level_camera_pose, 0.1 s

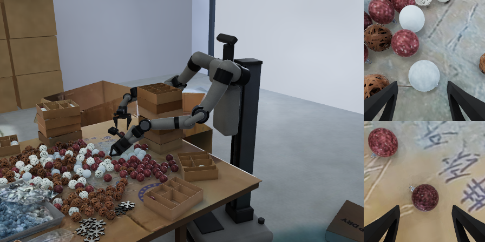R -369 777 1999, -3 89 -45, -100 -3 -1, 62. L -362 800 1700, -67 69 29, 37 -4 93, 58. Camera 833, 0 34 94, 100 0 0
R408694750497589455400497499062 L409700675433569529537496593058

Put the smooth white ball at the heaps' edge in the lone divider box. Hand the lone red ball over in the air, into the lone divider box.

R408699747499589455400498498062 L406703677433568530537496593060
